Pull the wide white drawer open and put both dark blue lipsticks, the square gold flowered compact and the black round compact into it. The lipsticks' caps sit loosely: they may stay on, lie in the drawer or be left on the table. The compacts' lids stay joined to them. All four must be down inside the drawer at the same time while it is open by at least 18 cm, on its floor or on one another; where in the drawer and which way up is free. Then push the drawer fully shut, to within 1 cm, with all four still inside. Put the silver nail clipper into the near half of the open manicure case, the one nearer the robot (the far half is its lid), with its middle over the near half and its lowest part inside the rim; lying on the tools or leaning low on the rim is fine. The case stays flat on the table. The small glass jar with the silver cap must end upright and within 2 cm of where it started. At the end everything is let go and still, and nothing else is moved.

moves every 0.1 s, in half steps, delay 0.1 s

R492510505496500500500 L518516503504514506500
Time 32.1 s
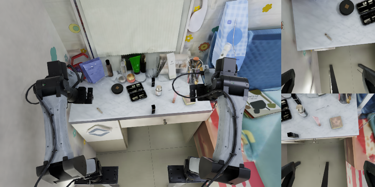C556 R565652352502589546600497501099 L431657352502591542600497500098

R485520509494498500500 L537534505509526511500
R477530512490498501500 L550544502511538517500
R475534514490500501500 L554538496514540519500
R473532514492502499500 L552536496516542521500
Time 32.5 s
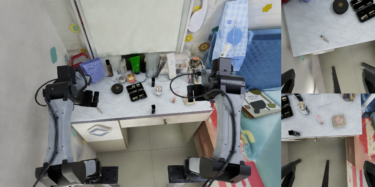C556 R563655352501590544600497503099 L436663354504590544600500490098

R471528512492502499500 L550540498516542521500
R471526512492502499500 L548542500516542523500
R473528512492504501500 L548542500516542523500
R471528512492504501492 L548540500518542523494
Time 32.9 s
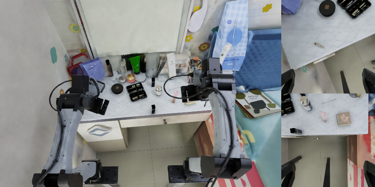C556 R557660354500592539600497506099 L446672355507586550593512466098

R471528512494504498492 L548540498518540521494
R469528512494502498491 L550540498518540521493
R471528510494504498494 L550542498518542523495
R471528512494504498492 L550542498518542523494
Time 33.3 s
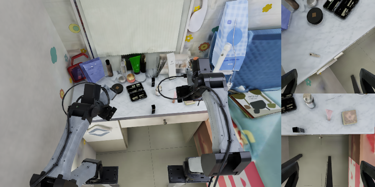C556 R552664356500594535600497507087 L456681355511582556582524448090

R471528512494504498494 L548542498518542523500
R471528512492502499492 L548542498520542523494
R469528510492502499495 L548542498520542523500
R469528512494502498492 L548542498520542525494
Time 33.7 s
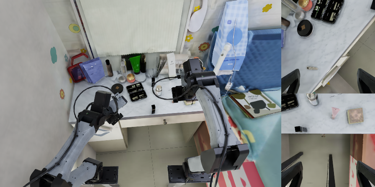C556 R547668357500595532600497509077 L465689356517578560566536434082

R467526511496504498494 L550540498520542525500
R469526510496504498492 L550542498520540525494
R469528510496504498494 L550548498520540525500
R469528512494504498492 L548554496518538525494
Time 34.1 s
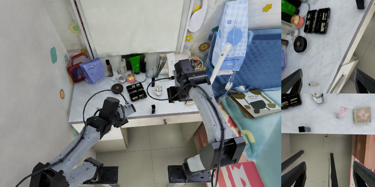C556 R541672359500596529599497510066 L475696356523573565546550427075

R469530510494502498494 L548556494516538525500
R469528512496502498492 L548554496516538525494
R469526510496502498494 L548554496516538525500
R469528510496504498493 L548554494518536523494
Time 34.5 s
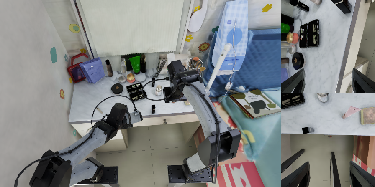C556 R536676361501596526599496511056 L483705356529569566526561425067

R469530510496504498495 L548554492518536523500
R469530510494504498500 L547556490518536525495
R467530509494502498500 L548558492518538525500
R467528513 L549556490518538525500
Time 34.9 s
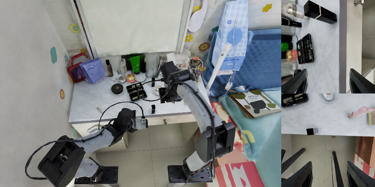C556 R531681362501597523599496511050 L492714356536565567506570429061

R465524513498502498500 L549556488518538527500
R467524511496502496500 L551554486520540527500
R467526513496502496500 L551554488522542526500
R465522517498502498500 L549554488522542526500
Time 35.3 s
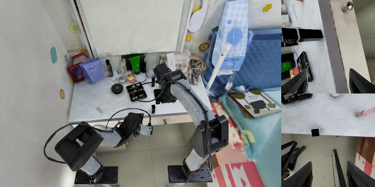C556 R526686363502598519599496513050 L501722355543561566486577438060

R465516519 L551554486524544526500
R464514521502502500500 L553552486524546524500
R464514521500502500500 L557552484524546524500
R467518521 L561548485526548522500
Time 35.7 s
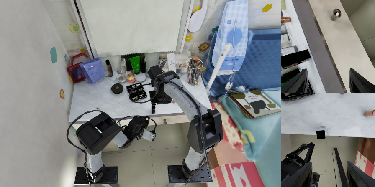C556 R521691364503599515599495514050 L508732354548559565465581452060

R471522520 L569542491530548520500
R475524518504502500500 L570542495529546518500
R479530512 L570544495529546518500
R486528505 L550528494521534512500
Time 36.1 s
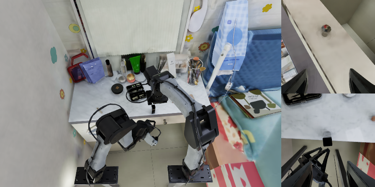C556 R517694366502599516599496514050 L515740353555557562450581470060

R492530501 L546522498517526509500
R496530502498504496500 L548518504514522505500
R496532502 L551520508514520503500
R498526500 L536512503510516501500
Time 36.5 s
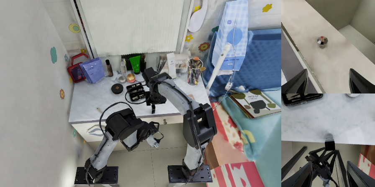C556 R516698367503599516599495513050 L522747354559555559441579485060

R498522500 L532508504506512500500
R496520500 L533504507504510498500
R498522500 L535504509504508496500
R498522498 L531506506502508498500
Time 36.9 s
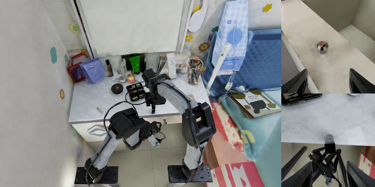C556 R516701368503599516599495513050 L525749355560554559440579489060

R498520498 L526508504500506498500
R498518500 L526508504500506498500
R498520500 L526510504500506498500
R498518500 L524508500500506498500
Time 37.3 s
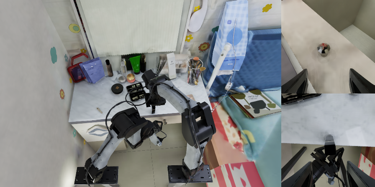C556 R516702368503599516599495513050 L527750357560554559440579490060

R498514498 L520504496500506498500
R498512500 L518502495500506498500
R498510500 L516502495500506498500
R498510500 L516500495500506498500
R498510500 L516500495500506498500
R498510498 L516500495500506498500
R498510500 L516500495500506498500
R498510500 L516500495500506498500
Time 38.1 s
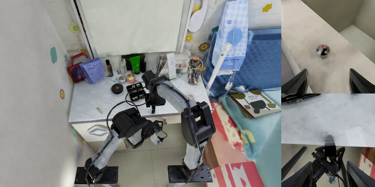C556 R516703368503599515599495513050 L528751358560554559440579490060

R498510500 L514500495500506498500
R498510500 L508502495
R498510500 L504502498
R498508498
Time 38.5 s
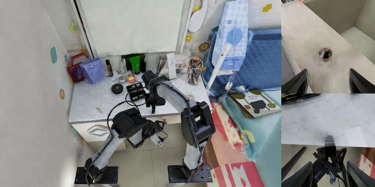C556 R515704368503599515599495513050 L529751357562553558440580491060

R498504498
hold
hold
hold
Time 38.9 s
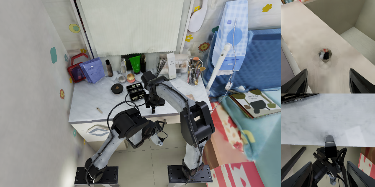C556 R515704368504599515599494512050 L529751357562553557440580491060

R504520504500496500500 L515506509500500500494
R508538505500492502500 L528516520500500500494
R510554503496488500500 L536522525500500500492
R510558501496486500500 L534524525502498500494
R510552503496488502500 L534524525502498500493
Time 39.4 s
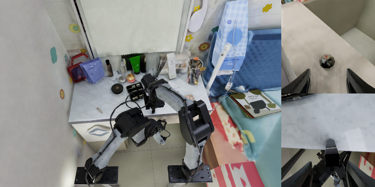C556 R515711369503599517599494515050 L534754360563553557440580492051

R512546501496490502500 L532524528500498500495
R508538503496492502500 L520516521500496502460
R506536502496494502500 L507506512500496500460
R504536502496496502500 L503500482500498498475
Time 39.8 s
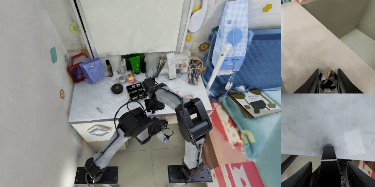C556 R516718369504599517598493519050 L539758364563553557440580492026

R504534502 L505500458500500498475
R506522502496498504479 L505500433498502498475
R506510500496498504479 L505502415494504496490
R504502502498498504484 L507500407494508496490
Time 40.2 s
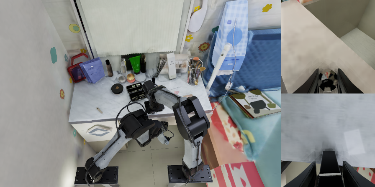C556 R516724369504599516598493520039 L539758361562552558440580492026

R502500502498498504493 L507500405492510495490
R504500502498498504483 L507500405490510495490
R504500502498498504486 L507500403490510495490
R500482506500498506489 L507500405488510495490
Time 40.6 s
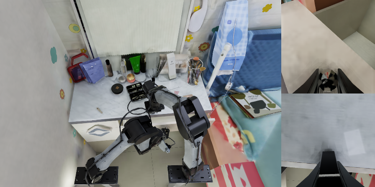C556 R516724369504599516598493520021 L541757348564551558442581494026

R499462510504498506490 L509500403488510495490
R497442510507498508490 L509500403488510495490
R495424514509498509490 L509500403488512495490
R491406519511498511490 L508500401488512495490
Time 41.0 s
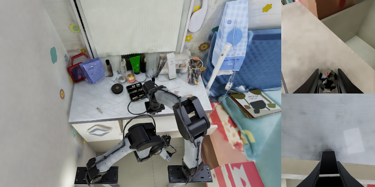C556 R517723368505599514598492520020 L542757337566550556443582494026

R490396521513498511490 L508500401486512495490
R491396517513498511490 L508500399486512495490
R491400513513498511490 L508500399485514493490
R491422513511498511490 L506498423488512495490
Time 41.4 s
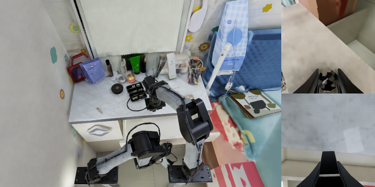C556 R517713368505599514598492520020 L543757325568550554444582495026

R491440517511498511490 L507500429488512495490
R493456513509498509490 L507500435488510495490
R493460511509496509490 L505500433488510495490
R493460511509496509490 L506498443488510495490
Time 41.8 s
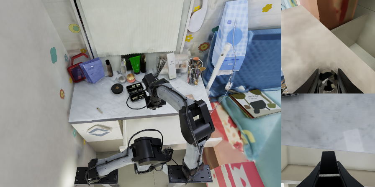C556 R517710368504599516598493520020 L543757317569550552444583495026

R493460511509498509490 L504500448488510495490
R493460511509498509490 L504498452488510495490
R493460511509498509490 L504500452488510495490
R495460512509498509490 L504500452488510495490
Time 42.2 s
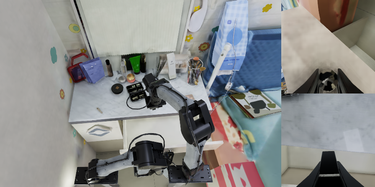C556 R517710368504599516598493520020 L544757313570550551445583495026

R495460510509498509490 L504500454488510495490
R495464510507498508490 L504500454490510495490
R497468510506498506490 L504500454490510495490
R497472510506498506490 L505500460490510497490
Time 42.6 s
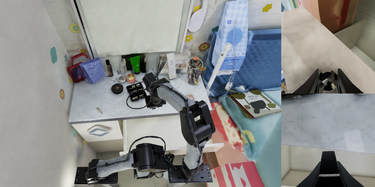C556 R516708369503599517598494520020 L544757310571549550445584495026

R497474508506498506490 L503500466490508497490
R497474508504498506490 L504500472490508497490
R497474508504498506490 L504498474490508497490
R497474508506498506490 L502500474490508497490
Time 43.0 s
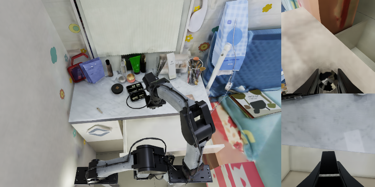C556 R516708369503599517598494520020 L544757308571549550445584495026

R497474508506498506490 L504500474490508497490
R497476508504498506490 L502500474490508497490
R497476508504498506490 L502500474490508497490
R497474508506498506490 L504500474490508497490
R497474508506498506490 L502500474490508497490
R497476508504498506490 L504498474490508497490
R497476508504498506490 L504500474490508497490
R497474508506498506490 L502500474490508497490
R497474508506498506490 L504500474490508497490
R497476508504498506490 L504498474490508497490
R497474508504498506490 L502498474490508497490
R497474508506498506490 L504500474490508497490
R497476508506498506490 L502500474490508497490
R497476508504498506490 L502500474490508497490
R499476508504498506490 L502500474490508497490
R497476508506498506490 L504500474490508497490
R497476508506498506490 L502500474490508497490
R499476508506498506490 L502500476490508497490
R499476508504498506490 L502498476490508497490
R497476508504498506490 L502500478490508497490
R499476508506498506490 L502500478490508497490
R504458502504498504490 L502500478490508497530
R510440495 L502500478490508497530
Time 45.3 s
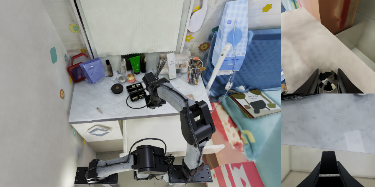C556 R516708368503599516598494520020 L544757307572550549446584495029

R515456489504498506490 L474488480494504500523
R521478488507498508490 L442472500504492504500
R525500484502498506490 L441464511510488503500
R528524476 L451440514506490506500
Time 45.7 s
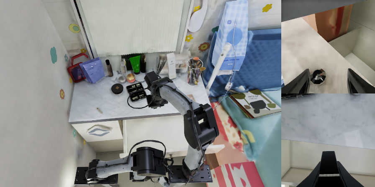C556 R518704366502598517598494520020 L538759301573555541442581494055

R526532474498496502490 L453422518503492508500
R524526476 L463418519502494506500
R524524476 L461420517499498508500
R526526476502496504490 L455426516495500514500
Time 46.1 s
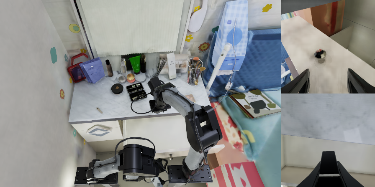C556 R522710362503599516598494521020 L529751299568562540435576493055

R526524474500496504490 L461424519497500510500
R526526474 L469418518497502508500
R526530474 L457424517495504514500
R524526474500496504490 L463428517497504510500
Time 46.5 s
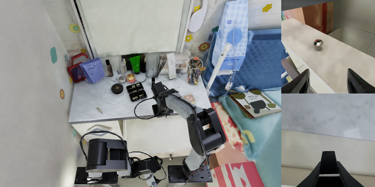C556 R526716358502599516597494522020 L520741298559574533425565490055

R524528474 L469424516497506508500
R524530474502496502490 L459428513497508516500
R522528476 L475422516499508508500
R524532472498496502490 L501402518499502488500
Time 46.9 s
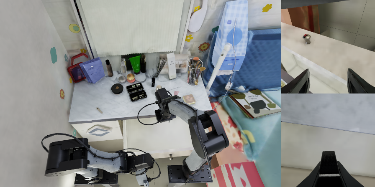C556 R530722354502599516597494523020 L508734297548584524415552488055

R528536474 L501400516494498480500
R522528476 L501418518496496480500
R524532472498496502490 L497432544495482482500
R524536472 L483450569489468489500
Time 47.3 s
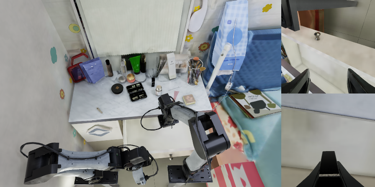C556 R534729350503599515597494523020 L506722297553582519419556484055

R531546463498496502490 L477460586485460491500
R535548459 L481464588483458491500
R535546459498494502490 L479470586483458491506
R535546457498494502490 L477476586481458491506
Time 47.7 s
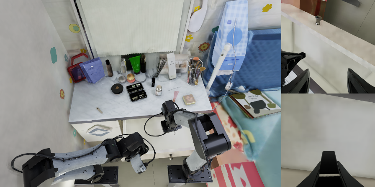C556 R539737345503599516597494523020 L502718308551583521426555461056

R529550462500494502490 L473476586481458491507
R525554464500494502490 L471474591483458491505
R518540471496494500490 L481474568491470493500
R514546471492496501490 L477474568491470493505
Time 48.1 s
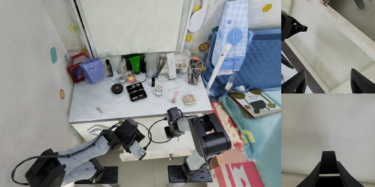C556 R544745340502598518597493524020 L498717320549584522439551439064

R509552483496496502490 L470476577489466493505
R507546481494498502490 L474476572494470494500
R506546475490498501490 L472476574494470494506
R503544486494498502490 L466476581489468493506
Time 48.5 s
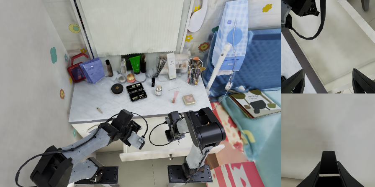C556 R545752339503598518596493525020 L494715329549584523452548426070

R503538488494498502490 L468478575492470495500
R503524482492498503490 L468476577489470493506
R501512486 L466474583487468491505
R501506490 L470476575491472493500
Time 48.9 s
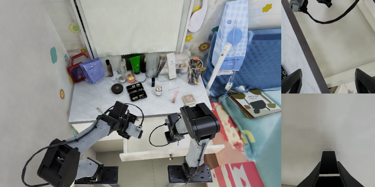C556 R545756338503599517596493526020 L491714338549584523464543417077

R501506490 L470476575489472491506
R501506490 L464478579485470491506
R501506490 L466480577489472493500
R501506490 L464480577489470491506
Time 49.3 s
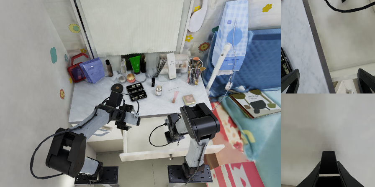C556 R545756339503598517596493526021 L487712349550584522480535409084

R501506490 L460480579485468489506
R501504490 L462480573487472493500
R500502494 L460480577487470491506
L456480582485468491506
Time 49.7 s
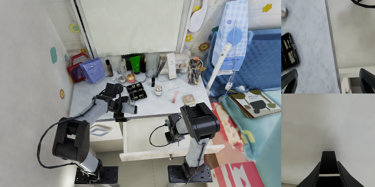C556 R545757338502599516596494526021 L483710360551583521496527404090

L458484574489470493500
L458484574487468493500
L456482578485466491500
L459484571489470493500
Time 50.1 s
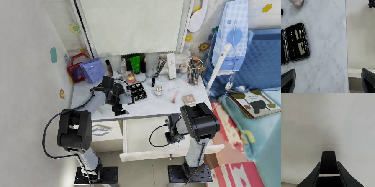C556 R545757337501599516596495527021 L479708372553582521513516402095

L455484572487468493500
L454482576483464491500
L457484568489470493500
L453486568487466491500
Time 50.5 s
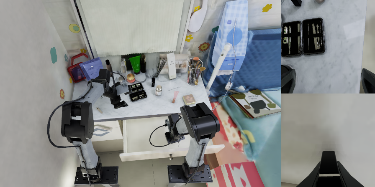C556 R545757337501599515596495527021 L476707383555581522529506404095

L451484572483462489500
L455486564489468493500
L453486564487466493500
L451484568485462489500
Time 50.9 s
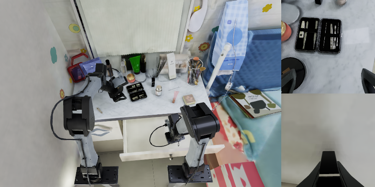C556 R545757337501599515596495527021 L472705392556579524543496410095

L442484585483456487500
L438490583481452485500
L438498579481452483500
L443504571481456483500
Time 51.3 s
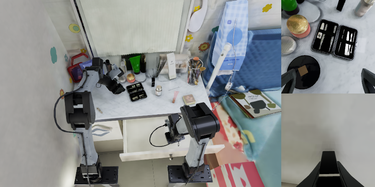C556 R545757337501599515596495527021 L468703403557577527557486419095

L450506552485464487500
L460518533490474495500
L467524521496484498500
L469526520500488502500
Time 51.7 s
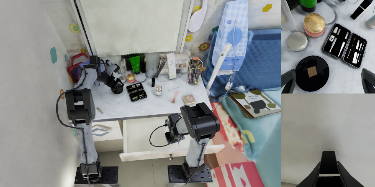C556 R545757337501599515596495527021 L463705411559575530569473433095

L469532512498492502500
L468538504496492504500
L468540502494492504500
L466538503494492504500
